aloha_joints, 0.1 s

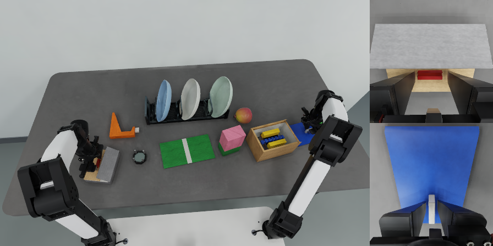R joints -32 135 110 -56 9 45, 402 -578 19, 5 -20 -98, 98 21 0, 19. L joints 13 98 64 -56 0 -67, 286 371 46, -1 0 -100, -99 16 1, 48. Camera -85 25 878, 55 -3 -83, -6 -100 -1
[0.224, 1.713, 1.114, -0.975, -0.006, -1.176, 0.54, -0.566, 2.362, 1.927, -0.986, 0.155, 0.791, 0.21]

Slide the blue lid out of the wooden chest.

[0.225, 1.710, 1.111, -0.975, -0.005, -1.175, 0.83, -0.566, 2.359, 1.923, -0.975, 0.156, 0.791, 0.69]
